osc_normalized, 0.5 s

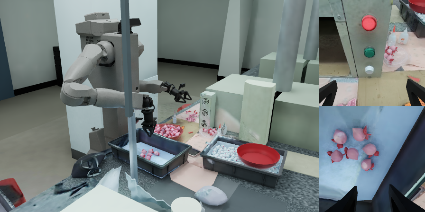R 427 -183 149, 9 6 -99, -25 97 4, 41. L 375 391 197, 93 -2 -36, -2 -100 1, 89. Camera 1346 -1466 909, -52 78 -34, 83 55 0

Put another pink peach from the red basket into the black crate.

[-0.302, 0.612, -0.016, -0.007, -0.037, 0.191, 0.06, 0.000, 0.000, 0.000, 0.000, 0.000, 0.000, -0.99]
